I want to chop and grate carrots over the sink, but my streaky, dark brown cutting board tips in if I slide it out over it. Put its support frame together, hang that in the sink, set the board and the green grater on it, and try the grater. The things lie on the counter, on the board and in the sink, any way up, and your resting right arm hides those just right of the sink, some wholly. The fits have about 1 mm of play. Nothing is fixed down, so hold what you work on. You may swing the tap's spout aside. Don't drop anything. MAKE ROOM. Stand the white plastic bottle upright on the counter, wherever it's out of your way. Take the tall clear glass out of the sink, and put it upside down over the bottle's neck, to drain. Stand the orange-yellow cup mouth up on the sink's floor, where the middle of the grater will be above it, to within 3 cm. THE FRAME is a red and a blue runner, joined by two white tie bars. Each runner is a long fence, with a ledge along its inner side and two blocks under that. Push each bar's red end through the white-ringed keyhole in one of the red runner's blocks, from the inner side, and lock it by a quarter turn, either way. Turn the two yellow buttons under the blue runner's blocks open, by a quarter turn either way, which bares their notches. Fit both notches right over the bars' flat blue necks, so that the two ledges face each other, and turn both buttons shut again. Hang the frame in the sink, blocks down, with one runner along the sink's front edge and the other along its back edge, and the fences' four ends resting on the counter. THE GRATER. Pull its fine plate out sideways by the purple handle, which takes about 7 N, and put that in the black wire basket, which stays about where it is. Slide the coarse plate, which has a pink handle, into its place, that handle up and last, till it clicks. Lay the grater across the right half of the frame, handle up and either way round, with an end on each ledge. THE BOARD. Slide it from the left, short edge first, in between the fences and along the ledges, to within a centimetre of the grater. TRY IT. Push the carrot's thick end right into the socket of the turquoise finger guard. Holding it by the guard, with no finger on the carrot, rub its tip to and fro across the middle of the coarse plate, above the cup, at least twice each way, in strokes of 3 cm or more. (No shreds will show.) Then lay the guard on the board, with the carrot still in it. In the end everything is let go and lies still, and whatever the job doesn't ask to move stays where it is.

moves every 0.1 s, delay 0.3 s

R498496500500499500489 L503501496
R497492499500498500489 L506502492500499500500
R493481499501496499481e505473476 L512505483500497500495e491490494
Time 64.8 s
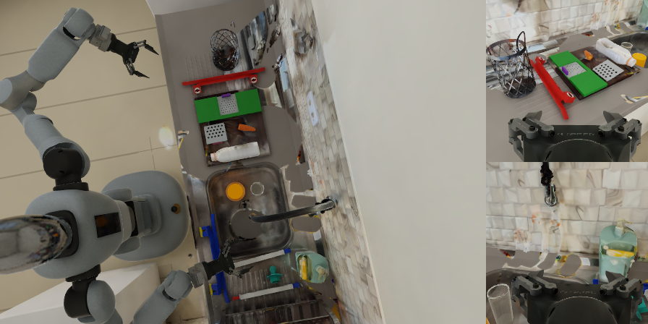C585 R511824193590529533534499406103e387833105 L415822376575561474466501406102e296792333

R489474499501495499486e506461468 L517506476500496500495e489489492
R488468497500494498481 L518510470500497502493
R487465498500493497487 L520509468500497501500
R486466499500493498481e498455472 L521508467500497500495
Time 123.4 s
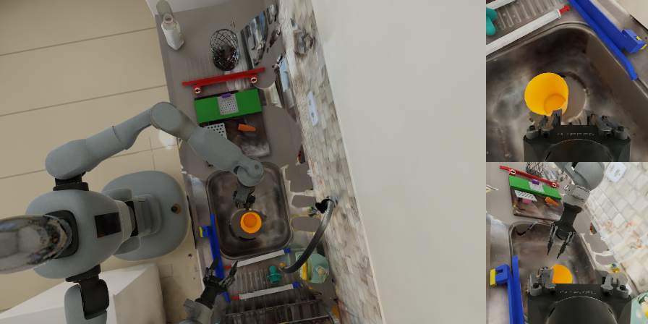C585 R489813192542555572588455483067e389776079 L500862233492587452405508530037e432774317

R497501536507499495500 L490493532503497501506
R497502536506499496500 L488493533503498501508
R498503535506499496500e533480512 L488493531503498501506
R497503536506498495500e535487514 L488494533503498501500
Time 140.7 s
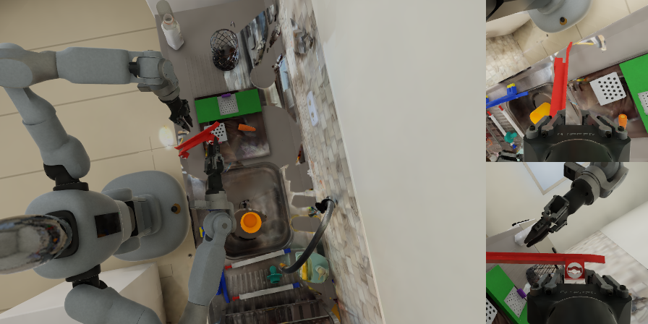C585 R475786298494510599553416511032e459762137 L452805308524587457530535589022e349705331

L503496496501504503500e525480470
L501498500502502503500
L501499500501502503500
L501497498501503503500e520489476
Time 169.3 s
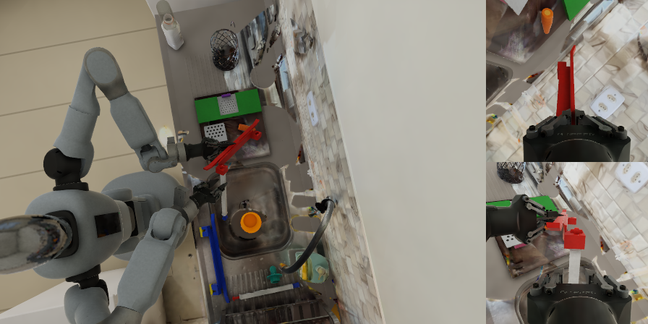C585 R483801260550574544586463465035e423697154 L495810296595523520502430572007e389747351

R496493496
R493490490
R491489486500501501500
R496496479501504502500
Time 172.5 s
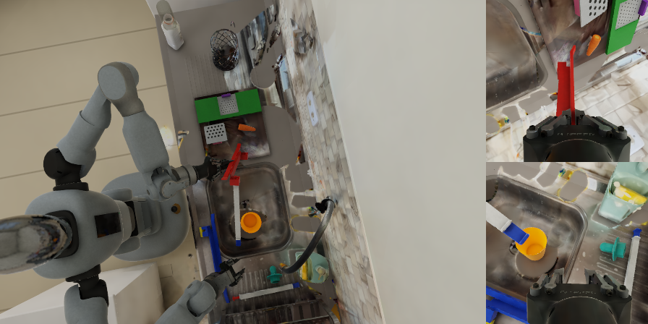C585 R502833178544589514549488414035e418710118 L493813279575559531496457590007e409736335

R513514467501509503500 L502499475488487508494e510476469
R513514467501509504500e506504500 L503498476489487507494
R513513467501508504500e507503503 L503500477489487507494
R514513465500508503500 L502502475488487507494e509490476
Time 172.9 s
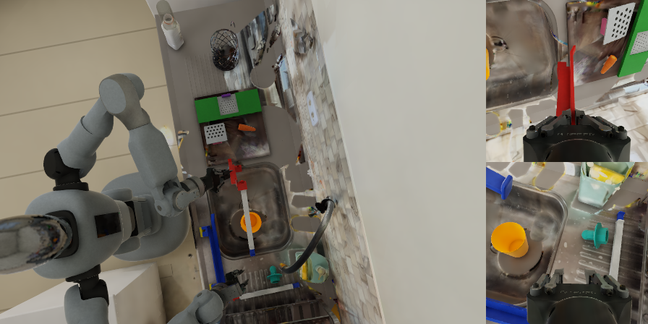C585 R506839164541591509538491408035e419712116 L491813267557575533482472594007e415727322

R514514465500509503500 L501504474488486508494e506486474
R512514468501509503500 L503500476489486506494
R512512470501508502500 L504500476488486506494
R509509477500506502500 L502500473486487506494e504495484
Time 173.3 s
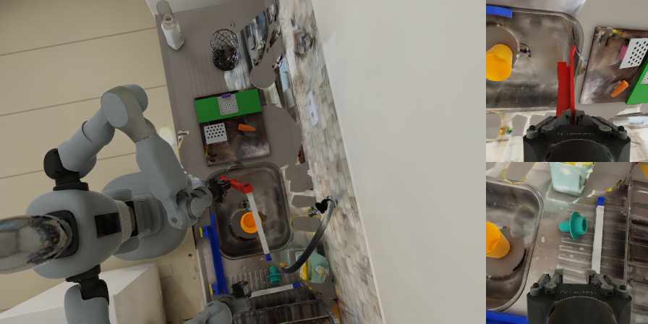C585 R509844153537593506530494405035e422714116 L490814259544585531468482593007e419723313

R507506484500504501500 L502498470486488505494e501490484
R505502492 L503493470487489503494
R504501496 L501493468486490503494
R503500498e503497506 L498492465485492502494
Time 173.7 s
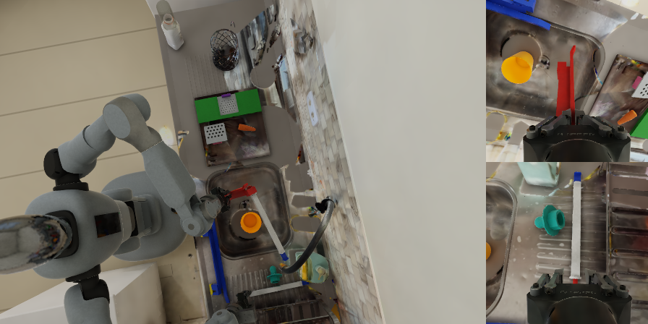C585 R512849143534594503521495402035e424717115 L490815249529593523451494587007e421721306

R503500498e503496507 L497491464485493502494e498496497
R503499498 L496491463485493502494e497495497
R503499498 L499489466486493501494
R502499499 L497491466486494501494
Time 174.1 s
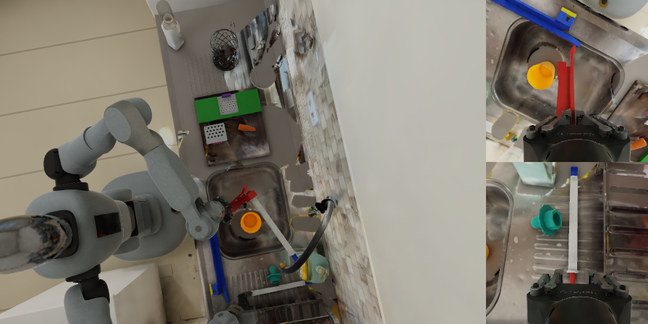C585 R512849142534594503521496402035e424717115 L488812234522597505438510578007e422721303

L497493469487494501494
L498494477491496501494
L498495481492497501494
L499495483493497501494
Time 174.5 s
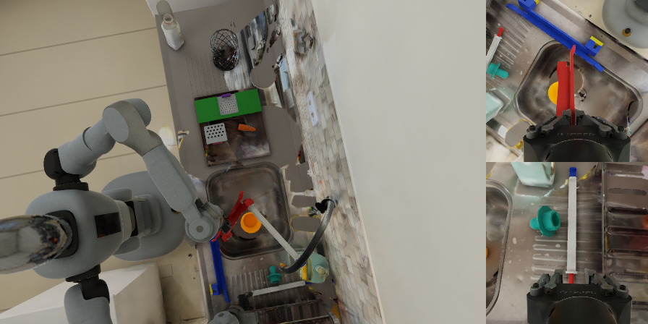C585 R513849142534594503520495402035e425717116 L487808223521597492431521569007e422720303

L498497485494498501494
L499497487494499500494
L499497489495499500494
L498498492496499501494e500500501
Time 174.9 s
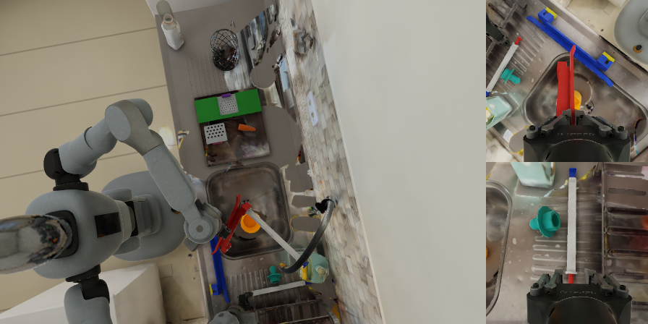C585 R513849142534594503520495402035e425717116 L486806216520597485427526563007e423722303

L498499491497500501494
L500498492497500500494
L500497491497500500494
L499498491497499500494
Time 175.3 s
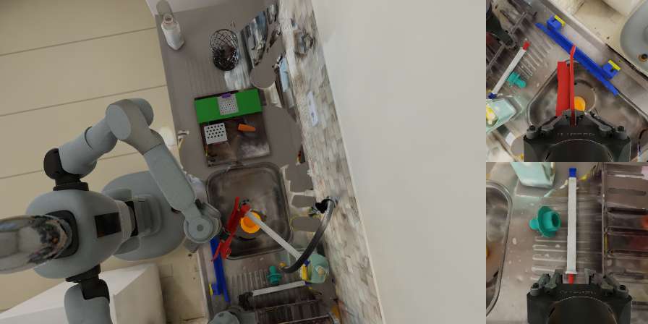C585 R513849142534594503520495402035e425717116 L486806213520596480425528560007e423722304

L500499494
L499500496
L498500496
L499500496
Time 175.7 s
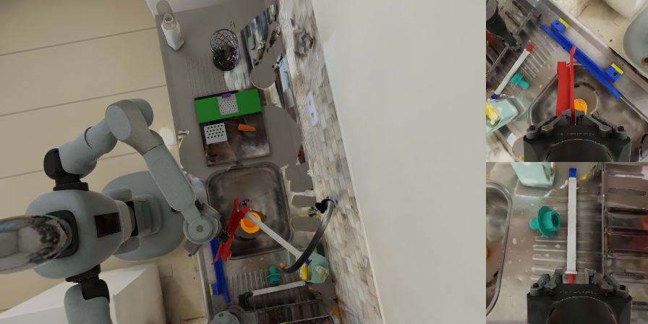C585 R513849142534594503520495402035e425717116 L486805211521595478424530558007e423722304

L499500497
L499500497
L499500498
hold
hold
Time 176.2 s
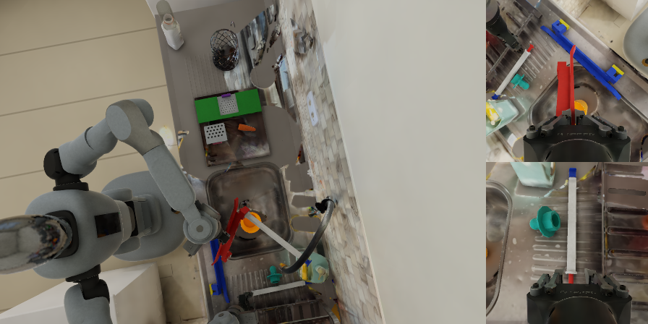C585 R513849142534594503520495402035e425717116 L486805210521595478424530558007e423722304

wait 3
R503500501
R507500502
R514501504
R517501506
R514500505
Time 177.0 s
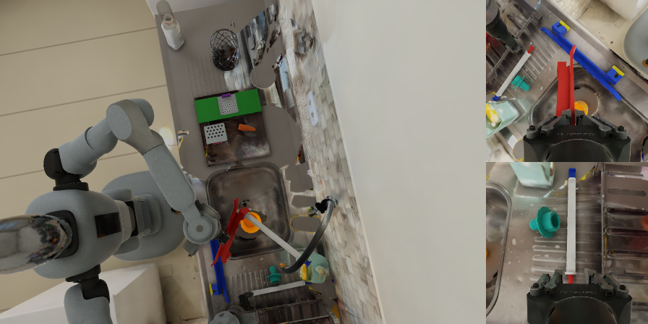C585 R513849142534594503520495402035e425717117 L486805210520595477424530558007e423723304

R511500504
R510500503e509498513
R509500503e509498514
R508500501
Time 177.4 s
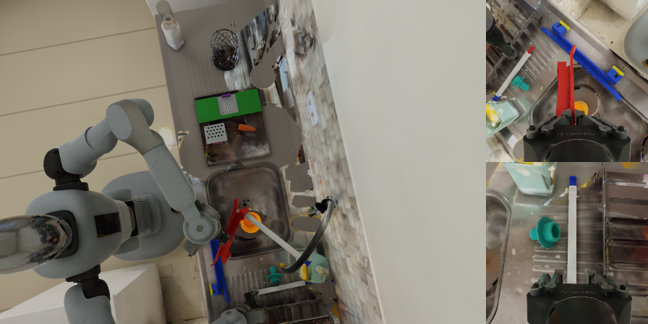C585 R519849144535594503520495402035e429718119 L486805210520595477424530558007e423723304

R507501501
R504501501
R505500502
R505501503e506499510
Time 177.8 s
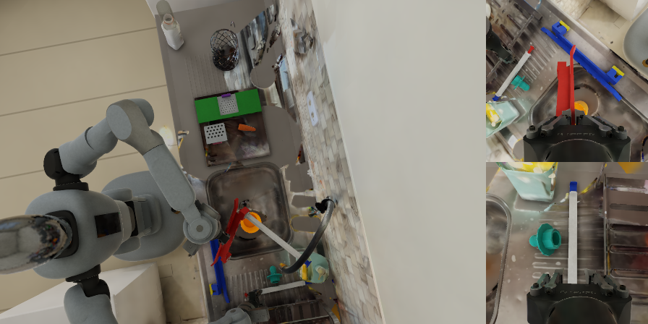C585 R522849144535594503520495402035e432717123 L486805210520595477424530558007e423723304

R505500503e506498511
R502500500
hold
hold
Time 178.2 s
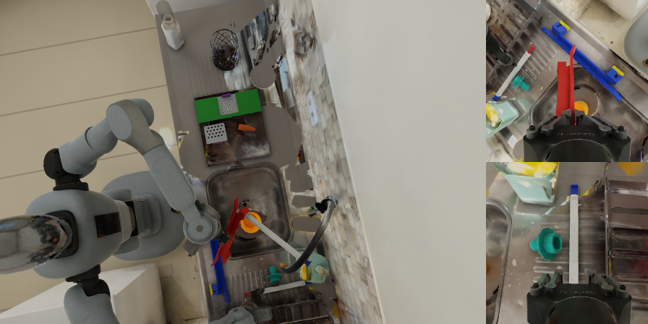C585 R525849146534594503520496402035e434718125 L486805210520595477424530558007e423723304

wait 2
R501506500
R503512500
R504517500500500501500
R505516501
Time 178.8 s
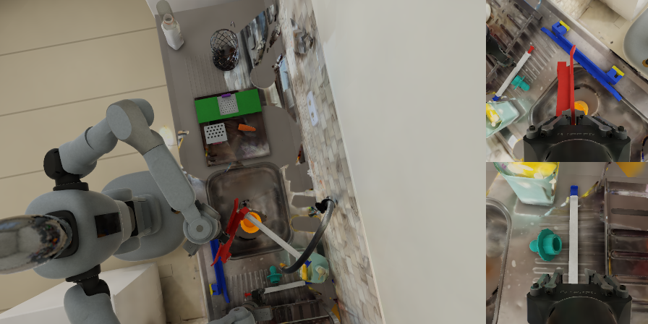C585 R525849145534594503520495402035e435718126 L486805210520595477424530558007e423723304

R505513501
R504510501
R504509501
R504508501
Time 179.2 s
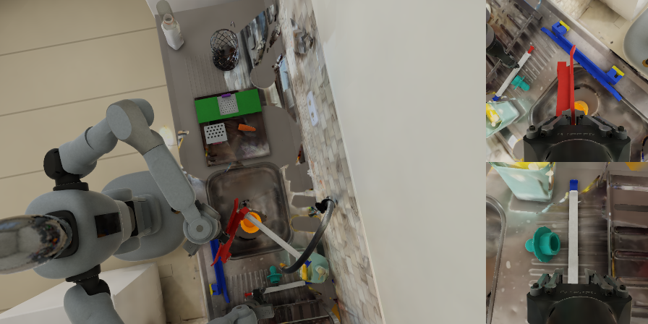C585 R526855145534594503520496402035e438721127 L486805210520595477424530558007e423723304

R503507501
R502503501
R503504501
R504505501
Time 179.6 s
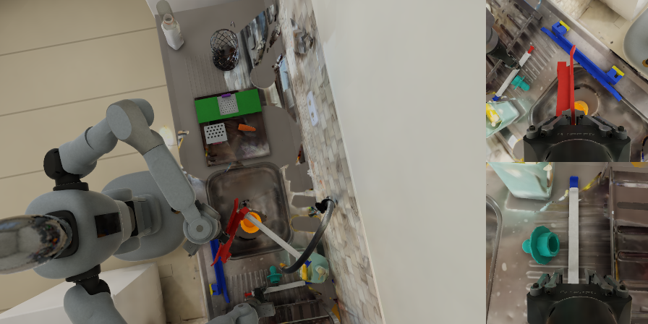C585 R527859145534594503520496402035e440723128 L486805210520595477424530558007e423723304

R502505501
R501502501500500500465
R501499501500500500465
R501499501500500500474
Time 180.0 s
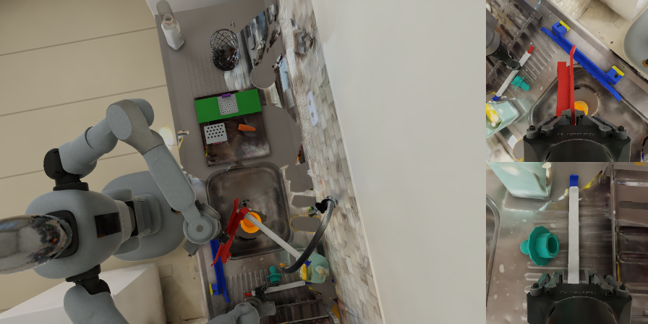C585 R528861145533594503520496402035e442725128 L486805210520595477424530558007e423723304

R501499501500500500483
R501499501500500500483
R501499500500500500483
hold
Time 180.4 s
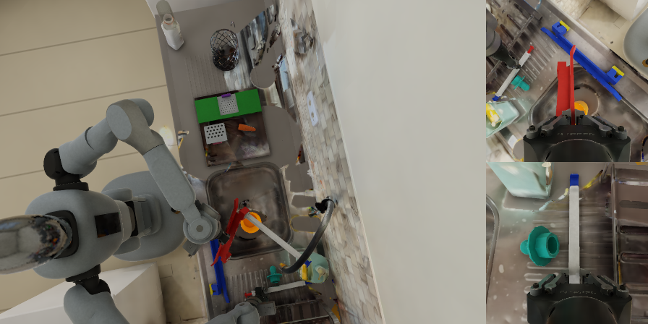C585 R528861145533594503520496402018e442725128 L486805210520595477424530558007e423723304

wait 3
R500496500
R500492500
R499482501501501499490
R497476501501502498490
R493474504504506496490
R489476506506509495490
R486481509509510493490
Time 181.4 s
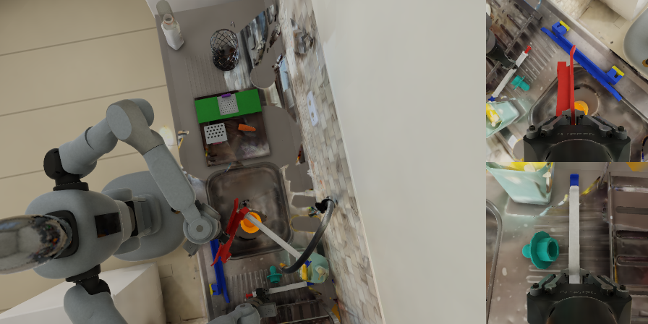C585 R529856145535594503519496402018e440723128 L486805210520595477424530558007e423723304

R486484512511510492490e470504460
R483487515513510493490e469513453
R485485521515510493490
R486483523514510492490
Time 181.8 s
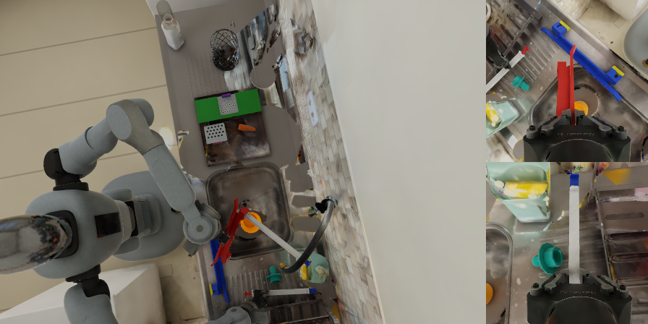C585 R528846147545589506506503400018e431718121 L486805210520595477424530558007e423723304

R485483522513510492490e472522463
R483485522514509493490e472531459
R484483525515509492490
R485480524514509492490
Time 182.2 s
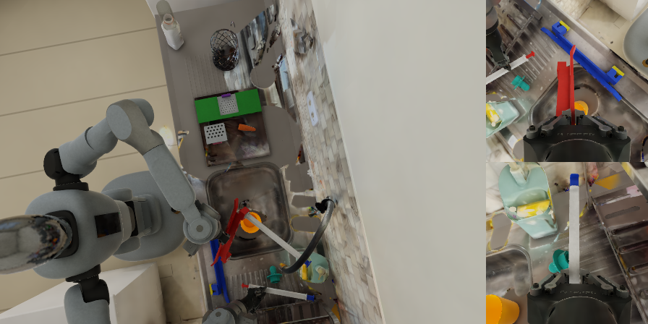C585 R524839153557581513491521403018e420723106 L486805210520595477424530558007e423723304

R483481525514509493490e478537471
R482481522514509494490e478545470
R482480524516509493490
R483478522514508493490
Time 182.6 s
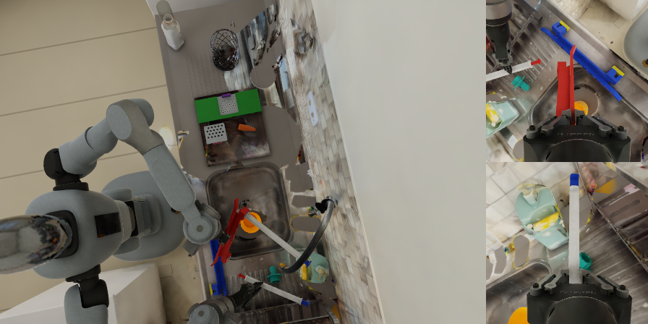C585 R520832160568571518481541411018e410733094 L486805210520595477424530558007e423723304

R482480521513507494490
R486485516510505496490e490532488
R489491512507503498490e492530491
R493496508504501499490
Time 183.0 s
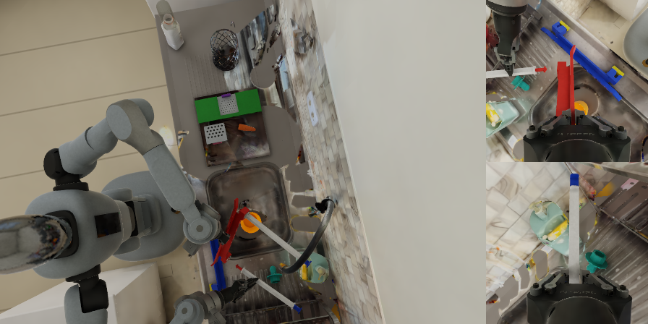C585 R515824166578560520474559424018e403747086 L486805210520595477424530558007e423723304

R495499506
R497500504
R497500503
R497500503
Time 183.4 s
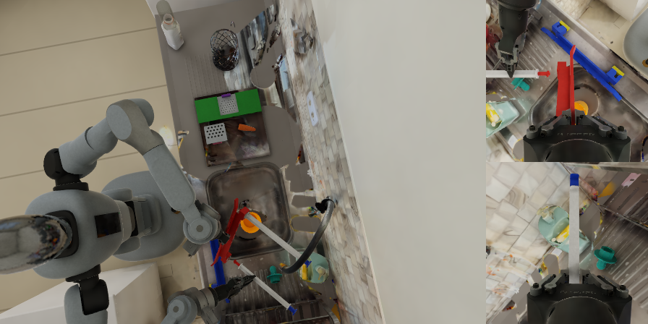C585 R512821169581555521473566430018e400755083 L486805210520595477424530558007e423723304

R497500503
R498500503
R499500502
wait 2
R497499500499501500490
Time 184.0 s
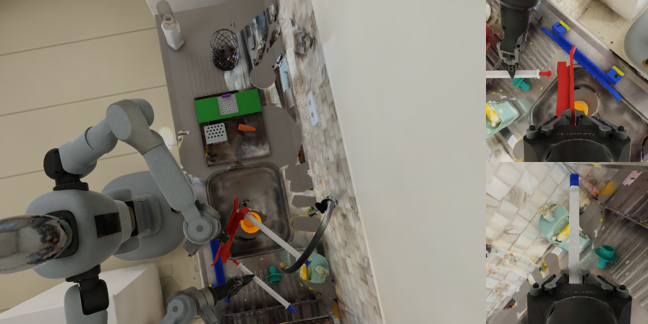C585 R512821170580556522473566430018e400755083 L486805210520595477424530558007e423723304

R495497499498502500490
R494496500497501500490
R495495500497501499490e499505499
R495498501e499508498
R494502504
R495503504
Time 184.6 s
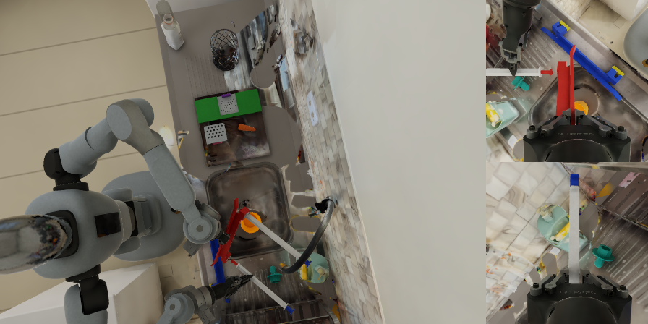C585 R510820170581556518472564428018e401755083 L486805210520595477424530558007e423723304

R495502504
R494502504e500505499
R495502503e499506499
R495503504
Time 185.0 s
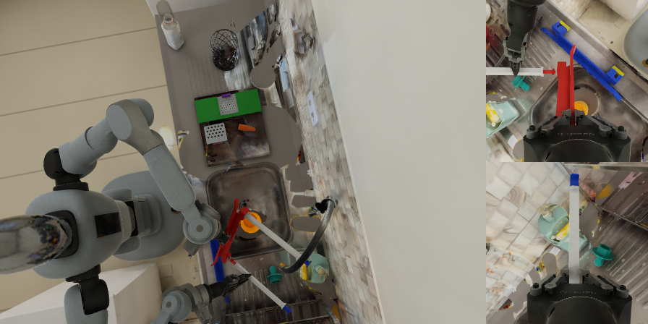C585 R508820171581556517472563428018e401756083 L486805210520595477424530558007e423723304

R494503504
R494503504
R493503505
R494502504
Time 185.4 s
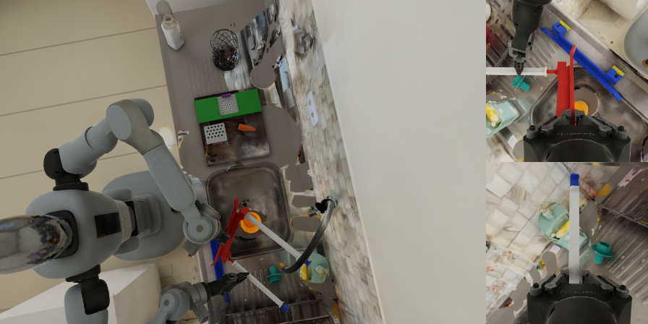C585 R506821172581556517472563428018e401757083 L486805210520595477424530558007e423723304

R495503504e501505499
R495503504e501506499
R494503504
R494502504
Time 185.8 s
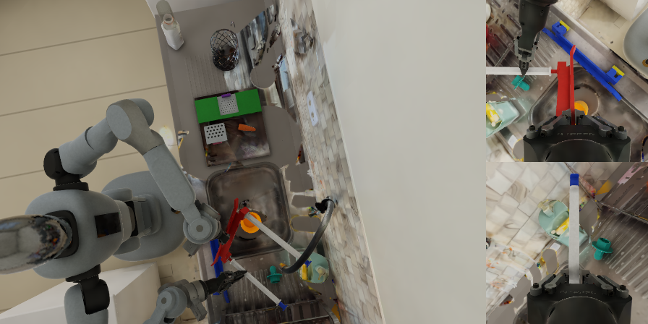C585 R504821174581556517472563428018e402757083 L486805210520595477424530558007e423723304

R495502504
R495502504
R495502504
R497502503e500505499
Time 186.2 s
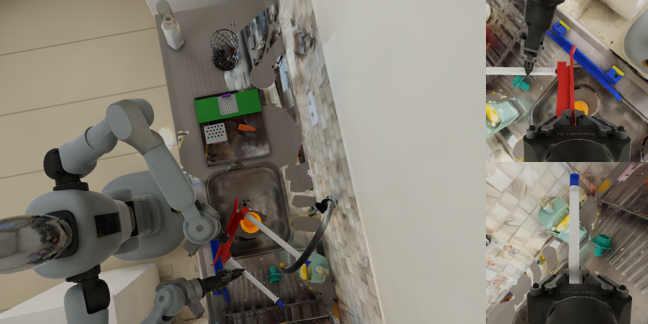C585 R502822175581556517472563428018e403758083 L486805210520595477424530558007e423723304

R498501502e499506499
R499501501
hold
hold
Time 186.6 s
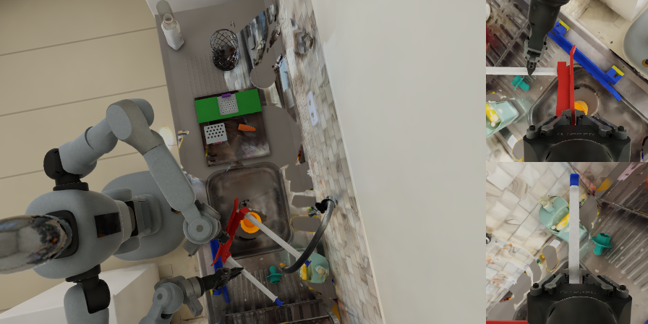C585 R501823176581556517472563428018e404758083 L485805210520595477424530558007e423723304

hold
R499500501504498498490 L502501501498501501494
R499500501507497496490 L504502502496502503494
R499500500511496493490 L507505504493502505494
R499500501513495491490 L508507506491503507494
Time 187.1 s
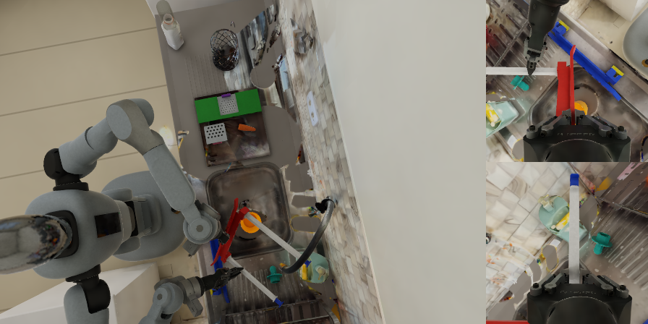C585 R501823176581555518473564428018e402760083 L485805210520595477424530558007e423723304

R499501500515495490490 L509509506490504508494
R500501499515495490490 L510509505489503507494
R500501498515495490490 L510510504489503507494
R500502499514494490490 L509510504489503508494
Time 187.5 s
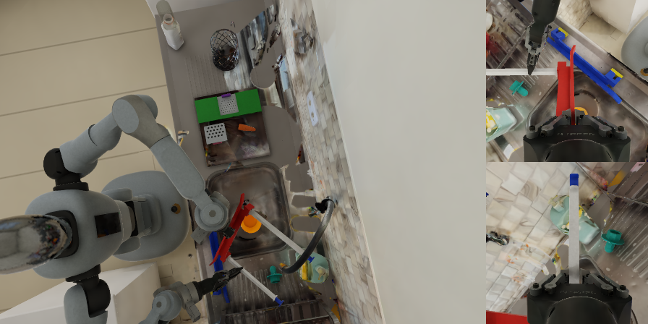C585 R501823177585542531485576437018e388775079 L488807213512594467425530559007e425729309

R500502499514494490490e489505501 L510511503490503508494
R500502499514495490490e500499500 L509511503490504508494
R500503499513495490490 L509511503490504507494
R501502499512495491490 L508511502491503507494
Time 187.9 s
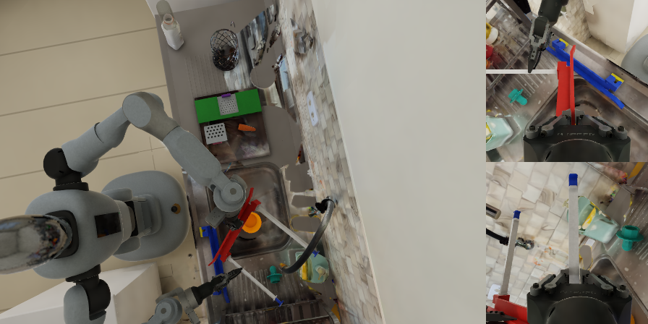C585 R501822177587521545502589454018e375787080 L491811215500589454425530558007e428739313

R502501499508496494490 L507507500493501505494e505508496
R502502499506497495490 L506506500495501504494e504504495
R501501499506497495490 L505504500495501503494
R501502499506497495490 L504505499495501503494
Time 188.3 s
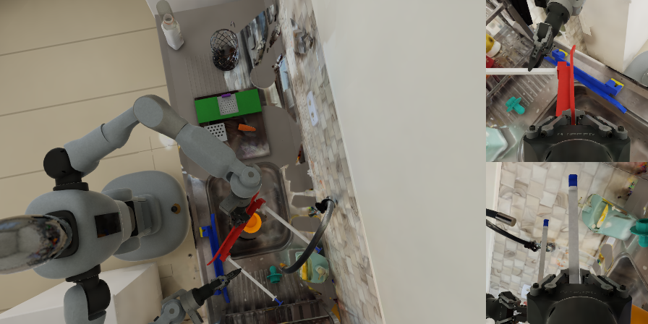C585 R501823177585499553518594472018e376789080 L494816217487581443425530559007e431748314

R501501499505498495490 L504505499496501503494
R501501499504499497490e486530509 L504502499497501502494
R501501499505498496490e483536513 L504502499497501502494
R501499499507497495490 L504503498496501503494e504501493
